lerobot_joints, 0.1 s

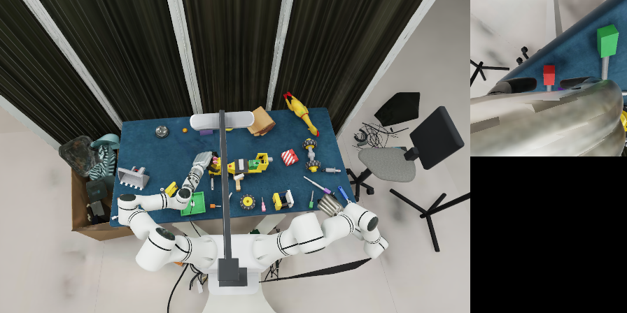R joints 14 -83 -47 -49 -85 103 -36, 228 -472 35, 33 -28 -90, 64 77 -1, 31, tips -6 89 124, -20 116 148, -18 82 83, -33 77 73, -53 77 67. L joints -42 -98 -32 -98 25 49 47, 440 58 100, 2 -69 -72, 100 2 1, 45, tips -4 87 142, 13 127 162, 19 77 104, 39 77 99, 54 76 80. Camera -154 7 1356, 45 -3 -89, -6 -100 0
{"right_j1.pos": 14.3, "right_j2.pos": -82.6, "right_j3.pos": -47.0, "right_j4.pos": -48.9, "right_j5.pos": -84.8, "right_j6.pos": 102.7, "right_j7.pos": -36.0, "right_grip.pos": 31, "right_thumb_x.pos": -6.4, "right_thumb_y.pos": 89.2, "right_thumb_z.pos": 124.1, "right_index_x.pos": -19.7, "right_index_y.pos": 116.4, "right_index_z.pos": 148.5, "right_middle_x.pos": -18.0, "right_middle_y.pos": 82.2, "right_middle_z.pos": 82.6, "right_ring_x.pos": -32.6, "right_ring_y.pos": 77.3, "right_ring_z.pos": 73.1, "right_little_x.pos": -52.5, "right_little_y.pos": 77.2, "right_little_z.pos": 67.4, "left_j1.pos": -41.7, "left_j2.pos": -97.9, "left_j3.pos": -31.6, "left_j4.pos": -97.9, "left_j5.pos": 25.2, "left_j6.pos": 49.5, "left_j7.pos": 47.2, "left_grip.pos": 44, "left_thumb_x.pos": -3.7, "left_thumb_y.pos": 87.2, "left_thumb_z.pos": 142.3, "left_index_x.pos": 13.0, "left_index_y.pos": 127.3, "left_index_z.pos": 161.5, "left_middle_x.pos": 19.5, "left_middle_y.pos": 76.8, "left_middle_z.pos": 104.5, "left_ring_x.pos": 39.0, "left_ring_y.pos": 76.9, "left_ring_z.pos": 98.6, "left_little_x.pos": 54.2, "left_little_y.pos": 75.6, "left_little_z.pos": 80.4}

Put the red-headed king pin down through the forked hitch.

{"right_j1.pos": 13.3, "right_j2.pos": -84.0, "right_j3.pos": -46.5, "right_j4.pos": -45.5, "right_j5.pos": -84.2, "right_j6.pos": 102.0, "right_j7.pos": -34.2, "right_grip.pos": 38, "right_thumb_x.pos": -6.3, "right_thumb_y.pos": 89.5, "right_thumb_z.pos": 123.7, "right_index_x.pos": -19.7, "right_index_y.pos": 116.1, "right_index_z.pos": 148.4, "right_middle_x.pos": -18.0, "right_middle_y.pos": 82.2, "right_middle_z.pos": 82.6, "right_ring_x.pos": -32.6, "right_ring_y.pos": 77.3, "right_ring_z.pos": 73.1, "right_little_x.pos": -52.5, "right_little_y.pos": 77.2, "right_little_z.pos": 67.4, "left_j1.pos": -41.7, "left_j2.pos": -97.9, "left_j3.pos": -31.6, "left_j4.pos": -97.9, "left_j5.pos": 25.2, "left_j6.pos": 49.5, "left_j7.pos": 47.2, "left_grip.pos": 0, "left_thumb_x.pos": -3.6, "left_thumb_y.pos": 87.1, "left_thumb_z.pos": 142.4, "left_index_x.pos": 13.0, "left_index_y.pos": 127.3, "left_index_z.pos": 161.5, "left_middle_x.pos": 19.5, "left_middle_y.pos": 76.8, "left_middle_z.pos": 104.5, "left_ring_x.pos": 39.0, "left_ring_y.pos": 76.9, "left_ring_z.pos": 98.6, "left_little_x.pos": 54.2, "left_little_y.pos": 75.6, "left_little_z.pos": 80.4}
